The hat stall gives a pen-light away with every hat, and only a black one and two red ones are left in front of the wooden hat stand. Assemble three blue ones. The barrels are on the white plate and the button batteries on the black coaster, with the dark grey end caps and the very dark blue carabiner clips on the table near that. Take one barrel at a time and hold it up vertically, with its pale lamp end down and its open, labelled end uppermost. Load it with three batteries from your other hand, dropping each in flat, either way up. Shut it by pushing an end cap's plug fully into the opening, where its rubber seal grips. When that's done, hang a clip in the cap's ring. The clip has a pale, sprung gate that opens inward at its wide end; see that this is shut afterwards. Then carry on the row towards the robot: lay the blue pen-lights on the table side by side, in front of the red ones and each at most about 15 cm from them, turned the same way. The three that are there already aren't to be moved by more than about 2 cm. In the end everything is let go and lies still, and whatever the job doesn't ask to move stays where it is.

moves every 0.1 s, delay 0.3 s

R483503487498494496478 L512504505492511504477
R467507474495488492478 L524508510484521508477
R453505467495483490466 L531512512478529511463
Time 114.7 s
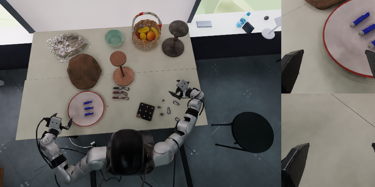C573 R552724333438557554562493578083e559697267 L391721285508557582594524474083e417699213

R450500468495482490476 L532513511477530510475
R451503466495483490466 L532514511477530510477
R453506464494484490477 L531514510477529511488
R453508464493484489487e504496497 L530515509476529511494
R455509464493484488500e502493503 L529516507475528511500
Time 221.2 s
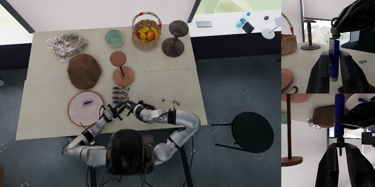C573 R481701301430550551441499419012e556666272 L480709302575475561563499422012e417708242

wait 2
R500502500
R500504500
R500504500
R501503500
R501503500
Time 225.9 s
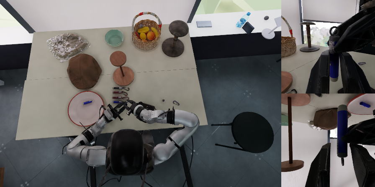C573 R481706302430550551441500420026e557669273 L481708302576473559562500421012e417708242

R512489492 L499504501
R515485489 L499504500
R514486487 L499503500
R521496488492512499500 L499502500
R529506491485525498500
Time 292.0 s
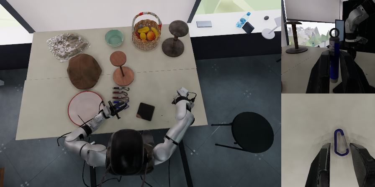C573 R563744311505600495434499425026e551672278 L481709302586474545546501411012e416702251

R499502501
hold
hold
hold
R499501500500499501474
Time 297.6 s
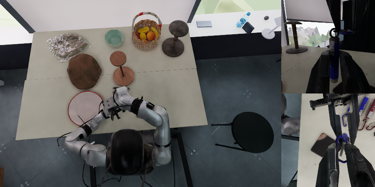C573 R478700297493600495470502595012e517647274 L481709302586474545546501411012e416702251

R502502501
R502502501
hold
hold
hold
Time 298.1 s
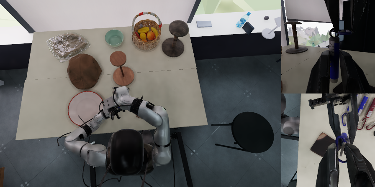C573 R479700297493600496470502595012e517647274 L481709302586474545546501411012e416702251

hold
R498500498
R496500497
R495500496
R493499496
R494498497
R496497498
R497497499
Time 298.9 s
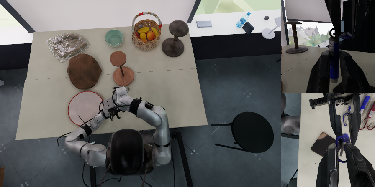C573 R478701297495600496469503595012e516647274 L481709302586474545546501411012e416702251

R498497499
R498497499
R498497499
R499498499
hold
hold
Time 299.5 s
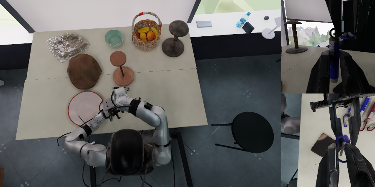C573 R477701296495600496469503595012e515647274 L481709302586474545546501411012e416702251

hold
hold
R500500500501500500514
R500500500500500500511
R500500500500500500508
hold
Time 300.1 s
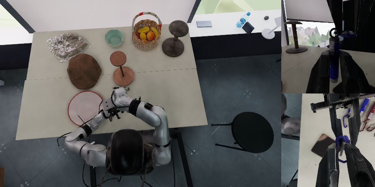C573 R477700296494600496469502595012e515647274 L481709302586474545546501411012e416702251

hold
hold
hold
hold
hold
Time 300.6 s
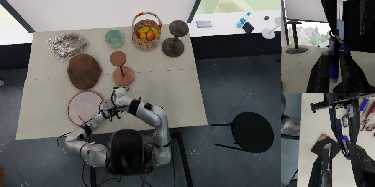C573 R477700296494600496469502595022e518646273 L481709302586474545546501411012e416702251

hold
R510492500
R520483500
R540494501
R553511502
R561523500 L502507499500499513490
R562527498500498497500 L503514497500499525490
R562527498500498497500 L506521494499499534490
R562527499500497497500 L508524493498500535490
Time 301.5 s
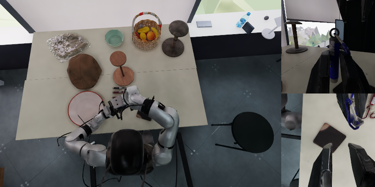C573 R491698297491600496472501596022e529645272 L481709303586475545547502412012e416701251

R561527499500497498500 L508525493498499535490
R561527499500496498500e542525484 L506526493498499535490
R561527499500496497500e537526482 L505527493498499536490
R561525500501496497500 L503527493498498537490
R537514501501496497500 L501528493498497537490
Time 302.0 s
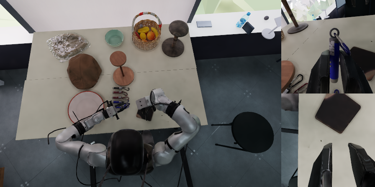C573 R522710298491599496473501596022e552651266 L483715301586521546541525412012e412688253

R516507500500496498500 L499529493497497537490e516503529
R500502500500496498500 L499529493497497537490e526507539
L496526495498497538490
L493524497499497539490
R498501499 L490524496498496539490
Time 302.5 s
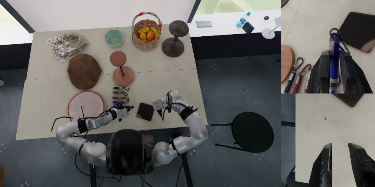C573 R537716299492600497471501596022e561657261 L486724299564562546523541412012e418684263

L485526498499496530490
L482527499499497520490
L476522502500498510490e493497497
L477516501501500504490e483492492
L476512501
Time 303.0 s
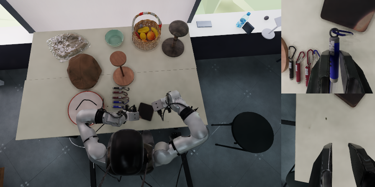C573 R537716298493600497470501595022e561657261 L485731297531584545506546411012e433686278

L479511498
L480511499
L481511500
L484512500
L485511500
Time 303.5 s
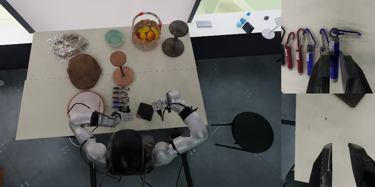C573 R537716298493600497470501595022e561657261 L474738297525586546505546411012e426684274

L488511500
L490511500
L495508500
L497504501
L498502501
